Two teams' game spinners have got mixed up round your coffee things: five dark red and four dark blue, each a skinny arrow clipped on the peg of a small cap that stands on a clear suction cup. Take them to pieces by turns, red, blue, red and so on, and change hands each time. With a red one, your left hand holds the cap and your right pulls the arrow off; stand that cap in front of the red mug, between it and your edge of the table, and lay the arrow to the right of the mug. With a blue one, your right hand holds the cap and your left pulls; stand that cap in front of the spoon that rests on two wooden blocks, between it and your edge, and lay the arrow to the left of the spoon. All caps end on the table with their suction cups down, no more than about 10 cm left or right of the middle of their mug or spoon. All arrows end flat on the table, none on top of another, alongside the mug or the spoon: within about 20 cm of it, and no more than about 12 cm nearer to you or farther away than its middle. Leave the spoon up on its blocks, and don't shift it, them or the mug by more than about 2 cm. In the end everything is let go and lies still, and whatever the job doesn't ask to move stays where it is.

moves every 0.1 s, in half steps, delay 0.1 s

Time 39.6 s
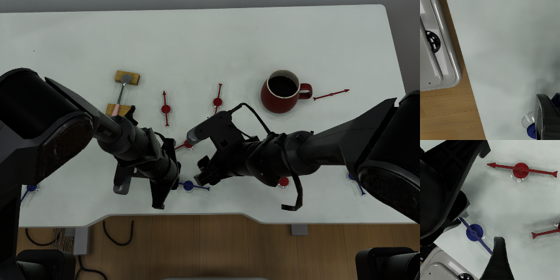C569 R499686311462588528577514562051 L478705304516599498515499599007

R426510458520462509500 L428486489498518499493
R423506461522464512500 L426492489499518498493
R421506463522464512500 L428494489499518496493
R420504460522464512500 L428494491501516496493
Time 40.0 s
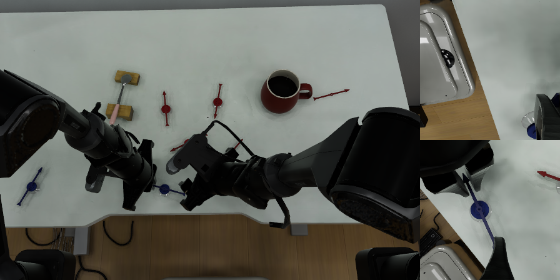C569 R488688303452583528562509578051 L465703302515599495524501597007

R421504461521466514500 L431494494501516496493
R445502475514476510500 L455494498501512496493
R449504480514478510500 L467500501502508499493
R451506483512480509500 L473504501502508499493
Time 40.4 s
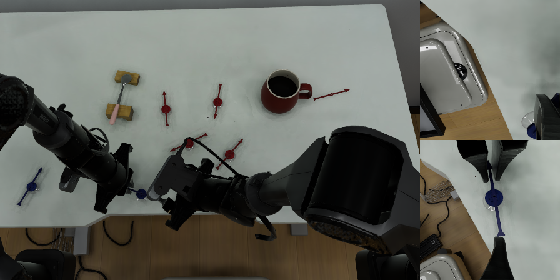C569 R478689296442577527547504588051 L454704300515599493531502595008

R452506485512482509500 L473506499502508499493
R458506485511484507500 L477506500
R467508493509488506500 L486504498
R471512499505492505500 L495502497
